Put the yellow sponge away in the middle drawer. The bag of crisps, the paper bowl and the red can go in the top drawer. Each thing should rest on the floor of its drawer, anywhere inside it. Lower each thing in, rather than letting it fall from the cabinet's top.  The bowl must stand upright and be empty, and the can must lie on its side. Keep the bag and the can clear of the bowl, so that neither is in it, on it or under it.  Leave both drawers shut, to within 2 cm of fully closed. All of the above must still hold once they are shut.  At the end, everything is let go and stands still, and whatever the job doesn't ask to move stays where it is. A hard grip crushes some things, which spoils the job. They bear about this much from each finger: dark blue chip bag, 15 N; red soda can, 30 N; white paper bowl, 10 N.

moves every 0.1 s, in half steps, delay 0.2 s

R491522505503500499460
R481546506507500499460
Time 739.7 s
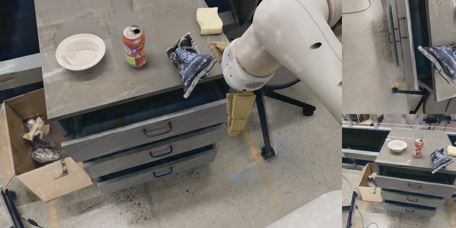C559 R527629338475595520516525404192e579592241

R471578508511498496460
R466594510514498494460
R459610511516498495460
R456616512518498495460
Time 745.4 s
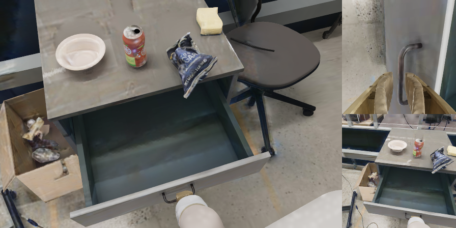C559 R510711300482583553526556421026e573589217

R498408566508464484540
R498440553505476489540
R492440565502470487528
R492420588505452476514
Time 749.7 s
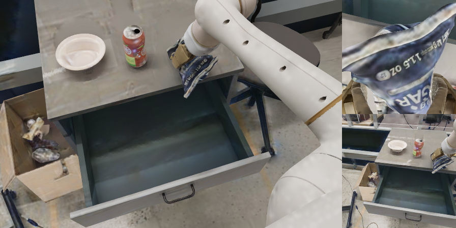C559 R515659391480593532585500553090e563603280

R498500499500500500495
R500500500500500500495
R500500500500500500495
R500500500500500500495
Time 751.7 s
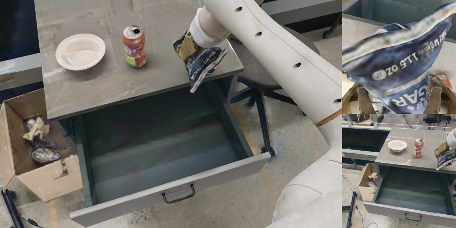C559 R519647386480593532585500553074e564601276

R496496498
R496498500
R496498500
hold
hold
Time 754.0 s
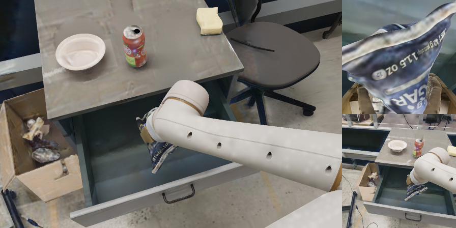C559 R491684341478592532583501555074e571593254

R494610504
R496602503
R496576503
R498558499
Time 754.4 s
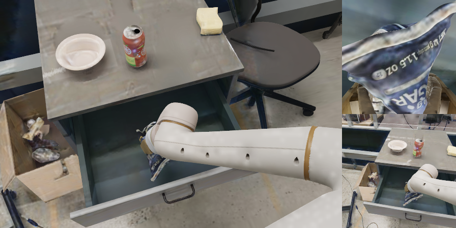C559 R489706343478592532583501555074e566596264

R500530500
R501514498
hold
hold
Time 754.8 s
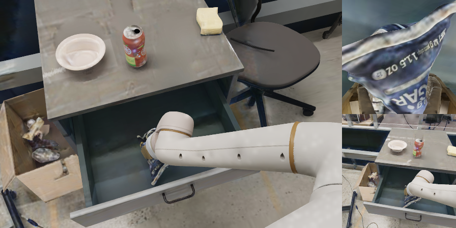C559 R489715343478593531583501556074e564598270

R500500500500498500531
R501500498500498500531
R507474490500500500520
R513450482
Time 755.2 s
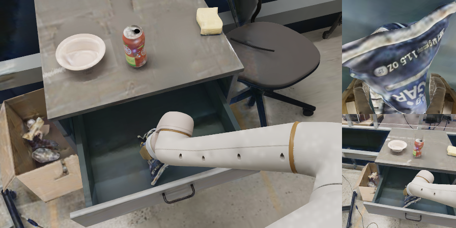C559 R489715343478593531583500556093e564597269

R520414477
R523392471
R515372492517510506500
R503362513531518509500
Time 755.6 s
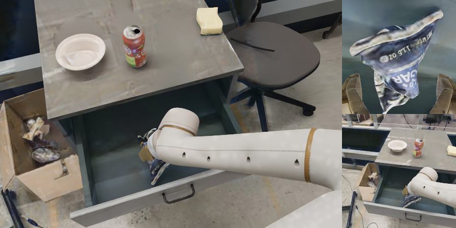C559 R492704339479593530582501557104e568595261

R487368536543524512500
R471376555551528514500
R460392563551528514500
R453404568551528514500
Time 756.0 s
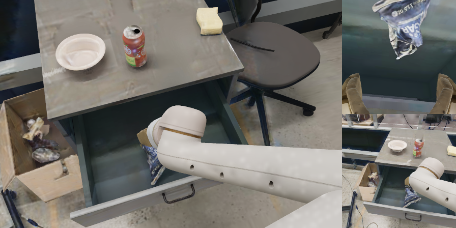C559 R492679344480581554591495541104e572592248

R448416577551528514500
R442430581549526513500
R440448584545526513500
R440460586541526511500
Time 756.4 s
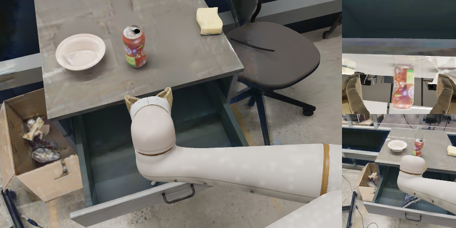C559 R485658361489552585599494516104e568592253

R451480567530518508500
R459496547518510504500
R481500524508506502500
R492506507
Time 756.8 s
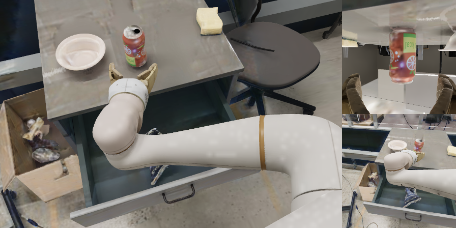C559 R476648376501526596600500499104e555596270

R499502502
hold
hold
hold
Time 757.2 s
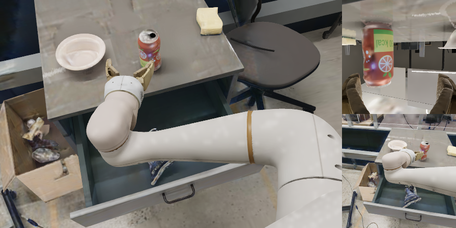C559 R474649378502524597600501497104e552597273

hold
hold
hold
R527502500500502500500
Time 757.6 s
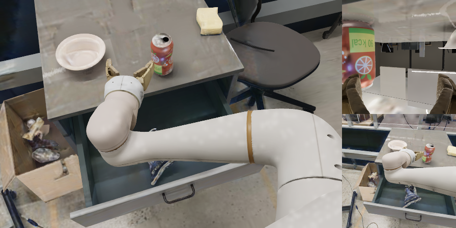C559 R474649378502524597600501497104e552597273

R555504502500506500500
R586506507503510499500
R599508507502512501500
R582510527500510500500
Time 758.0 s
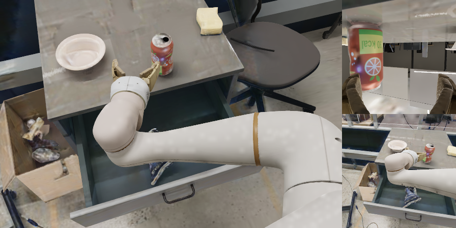C559 R480650379505524597600501495104e554596272

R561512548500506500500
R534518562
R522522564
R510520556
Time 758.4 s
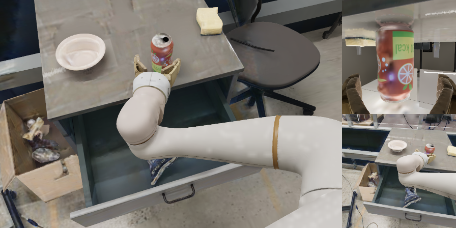C559 R494651385509523597600501491104e558596270

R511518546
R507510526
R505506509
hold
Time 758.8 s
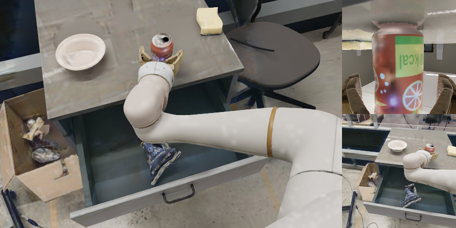C559 R495654395509524597600501490104e556598275

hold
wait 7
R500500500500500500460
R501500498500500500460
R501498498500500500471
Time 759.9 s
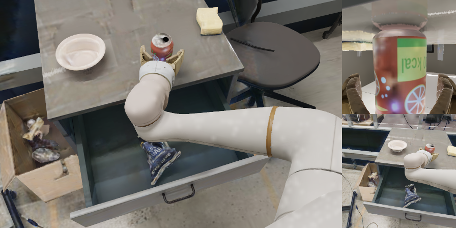C559 R496655396510524597599501490098e556598275

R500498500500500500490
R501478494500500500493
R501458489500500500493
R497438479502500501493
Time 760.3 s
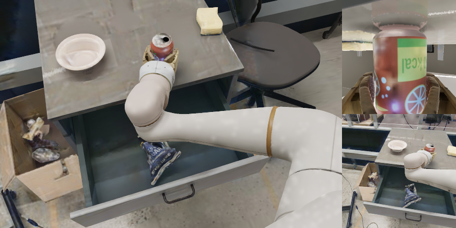C559 R496654396510524597599500490069e557598275

R493434470
R492444471501500503504
R493456479
R495476488500500500490
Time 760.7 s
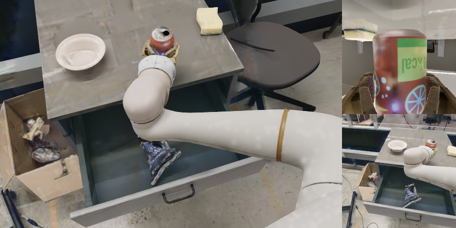C559 R496645392510524597599500489069e559596270

R494490495
R495498497500500500504
R495498497
R495498497
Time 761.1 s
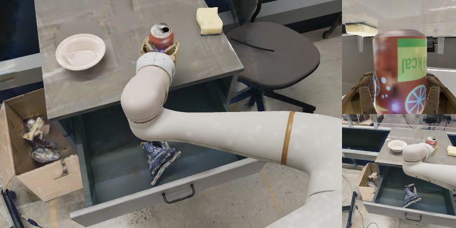C559 R496641390511524597599500489068e560595268

R495498497
hold
hold
hold
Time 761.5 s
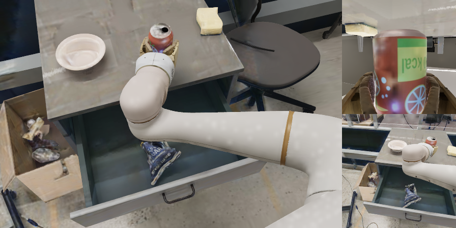C559 R496640390511524597599500489068e560595268

hold
R495504475489498499500
R486506451480496499500
R476500417470492498500
R473502393460490496500
R468498375454490498500
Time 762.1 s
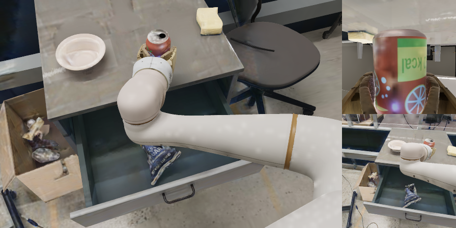C559 R494643382509535593600498491068e562594264

R466500370450488498500
R462502370450488498500
R461506371450490498500
R453528379446488496500
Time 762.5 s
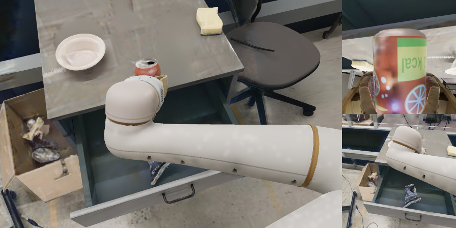C559 R487645356504566575600493501068e565592257

R449546390442486496500
R444578414438486494500
R441600435438486494500
R440622459441488493500
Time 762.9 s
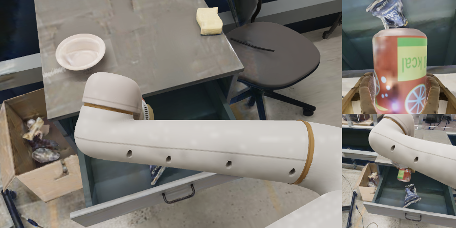C559 R479652332502590543599492513068e562593260

R444630479444490492500
R447636485448490492500
R449636486451490491500
R461634489461494494500e425544575
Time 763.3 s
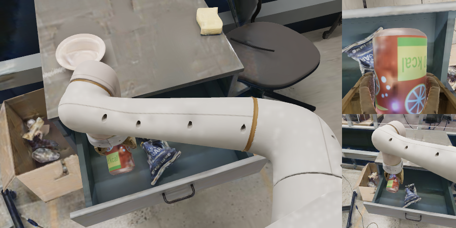C559 R467674322503600503597496524068e549599277

R472634493471496495500e437540560
R487624496485496495500
R495622497492498498500
R502610501
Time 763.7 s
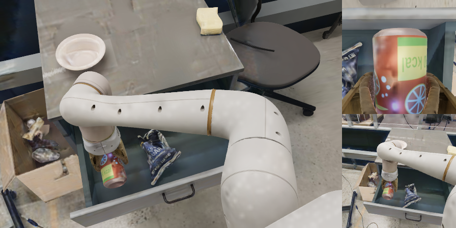C559 R459699320506598480596500530068e537607291

R508598502
R506572501
R509554500
R506528501
